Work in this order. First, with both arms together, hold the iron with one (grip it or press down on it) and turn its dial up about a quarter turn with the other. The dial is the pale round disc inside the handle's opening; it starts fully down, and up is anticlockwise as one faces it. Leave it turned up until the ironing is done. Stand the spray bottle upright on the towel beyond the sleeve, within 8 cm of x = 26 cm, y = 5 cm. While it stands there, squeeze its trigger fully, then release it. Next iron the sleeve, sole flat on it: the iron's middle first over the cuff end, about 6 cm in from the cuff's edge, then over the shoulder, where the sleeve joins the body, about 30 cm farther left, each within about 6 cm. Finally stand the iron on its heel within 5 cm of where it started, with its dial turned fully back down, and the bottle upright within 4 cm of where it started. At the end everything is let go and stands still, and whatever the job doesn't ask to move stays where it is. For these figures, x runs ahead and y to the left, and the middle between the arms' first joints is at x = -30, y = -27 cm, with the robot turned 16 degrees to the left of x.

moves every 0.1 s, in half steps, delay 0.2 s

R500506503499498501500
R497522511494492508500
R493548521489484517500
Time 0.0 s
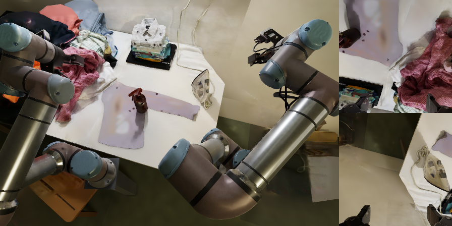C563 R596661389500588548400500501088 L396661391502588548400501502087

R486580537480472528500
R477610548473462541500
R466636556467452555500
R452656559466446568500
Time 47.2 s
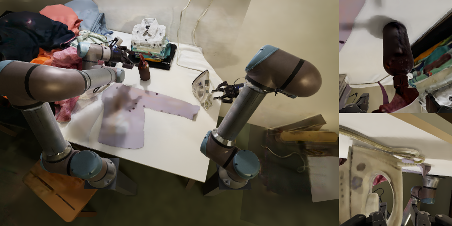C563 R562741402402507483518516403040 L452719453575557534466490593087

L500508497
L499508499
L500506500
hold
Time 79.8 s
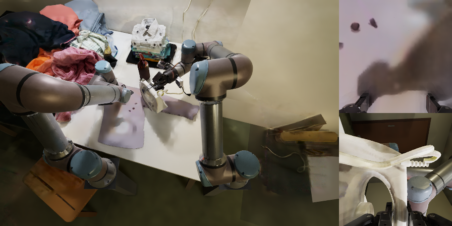C563 R471715396421498439498400506023 L415768412500600501409500459087

R514484489
R509492494
R504494496
R501496499
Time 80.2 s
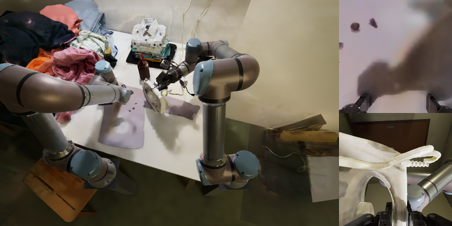C563 R475711393421498439498400506023 L415768412500600501409500459087

hold
hold
hold
hold
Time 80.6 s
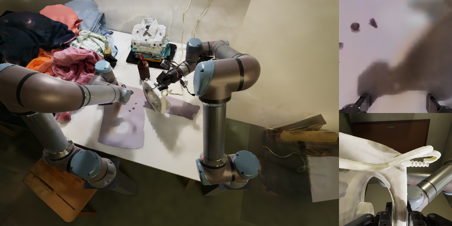C563 R476710392421498439497400506023 L415768412500600501409500459087

R503500503501500501490
R510496507507502504490
R524490513514504511490
R541482521524508516490
R559472529534512523490
R578464533542514529490
R593456537552516533490
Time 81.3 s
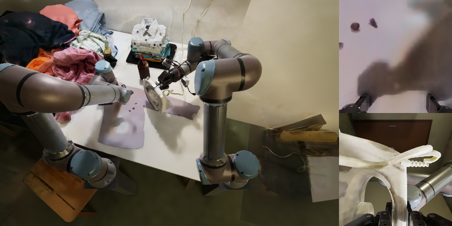C563 R478709394420498440501400501023 L415768412500600501409500459087

R609450539561518539490
R620446539569520541490
R630444538576522543490
R637440533582524543490
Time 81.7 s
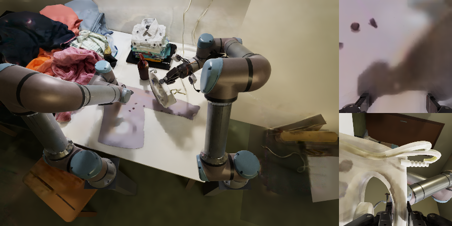C563 R490703399416499446516404477023 L415768412500600501409500459087

R643440528587526543490
R646440522590526540490
R646440517594524539490
R646442511595524536490
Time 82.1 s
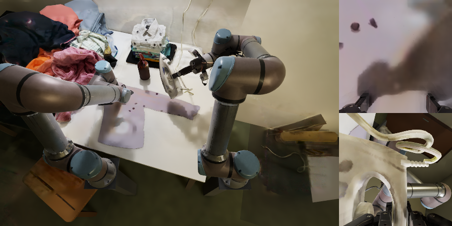C563 R505697403411500454527419449023 L415768412500600501409500459087

R641444504595522533490
R636448498595522530490
R627452492590520526490
R617456488588520523490
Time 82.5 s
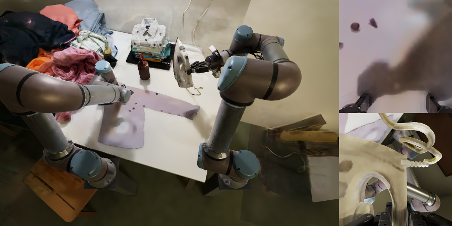C563 R522690404407503463530449419023 L415768412500600501409500459087

R608460484580518519490
R595464482575516516490
R584470482566514513490
R568476484557512509490
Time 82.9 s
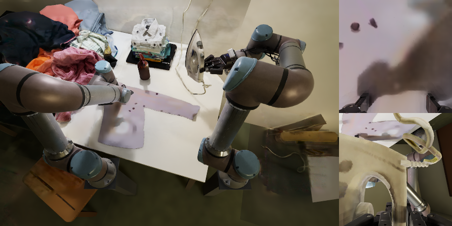C563 R538683403404505474525489404023 L415768412500600501409500459087

R554482486547510507490
R538486490532506504490
R524492493521504504490
R513496496513502502490
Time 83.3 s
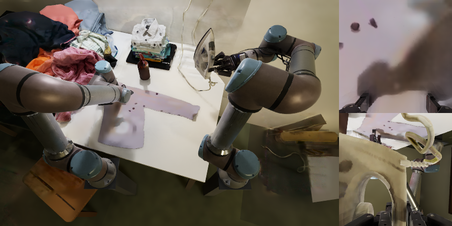C563 R545681401402506479521510403023 L415768412500600501409500459087

R509498497507502501490
R504500499
hold
hold
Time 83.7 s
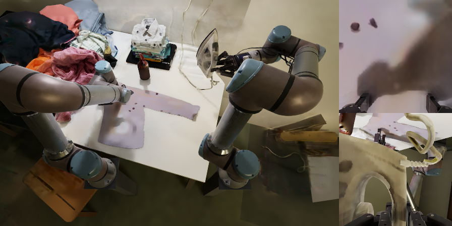C563 R547680401402507481520517403023 L415768412500600501409500459087

hold
hold
R501518504
R507564513
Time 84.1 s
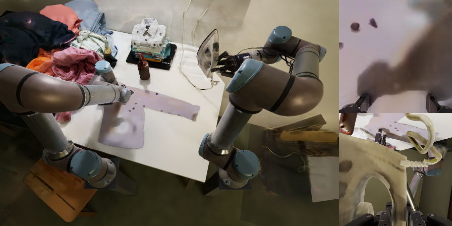C563 R548680400402507481519518404023 L415768412500600501409500459087

R513628521
R514698526
R511754520
R507712513
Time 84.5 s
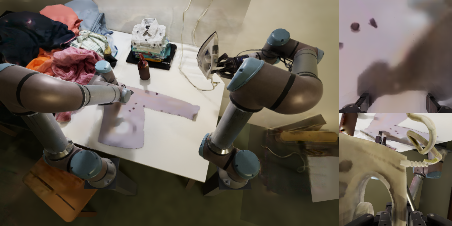C563 R549686402402507481519518404023 L415768412500600501409500459087

R499728501
R490726487
R485716479
R483680474
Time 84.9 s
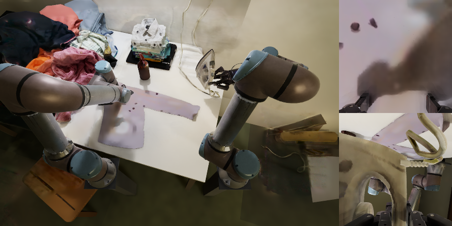C563 R550714404402507481519518404023 L415768412500600501409500459087

R486624480
R489576486
R494540491
R496520496
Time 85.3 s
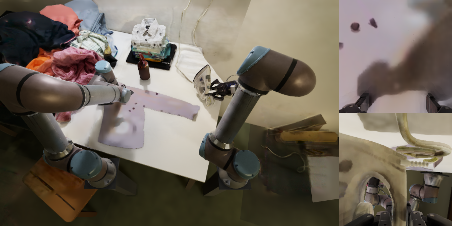C563 R548736401402507482519518404023 L415768412500600501409500459087

R499510499
R499506499
hold
hold
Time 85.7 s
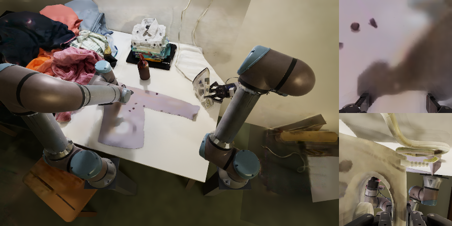C563 R548739400402507482519518404023 L415768412500600501409500459087

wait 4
R500500500
R501502501
R501504501
R501506501
R501508501
R501510501
R501510501
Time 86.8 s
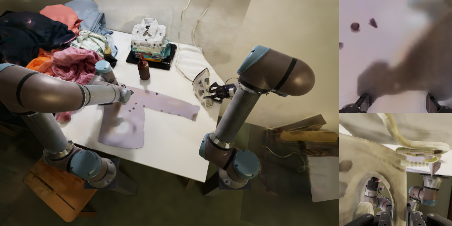C563 R548740400402506481519517403023 L415768412500600501409500459087

R500510500
R500510500
R500508500
R500506500
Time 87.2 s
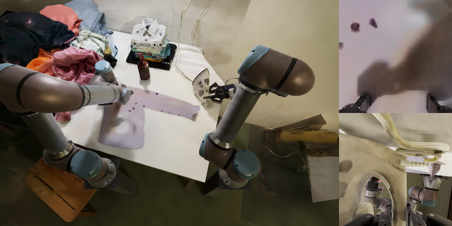C563 R548741400402507481519517403023 L415768412500600501409500459087

R500504500
hold
hold
hold
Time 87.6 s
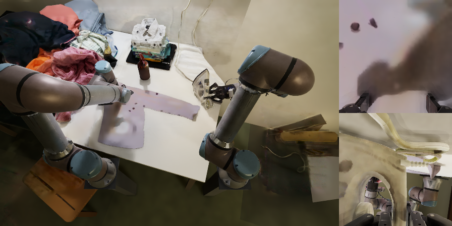C563 R548742400402507481519518404023 L415768412500600501409500459087

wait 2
R500502500
R500504500
R500506500
R500508500
R500508500
R500500500
R500500500
R500498500
R501496499
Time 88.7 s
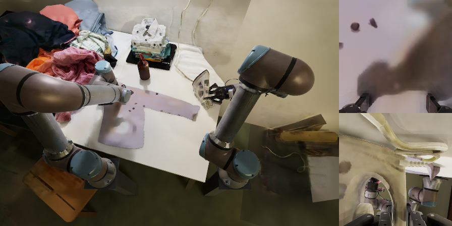C563 R548742400402506481519518403023 L415768412500600501409500459087

R501496499
R501496499 L501458499
R501496499 L501414499
R501496499 L506370503
L513338513
L524328527
L535324538
L531364534
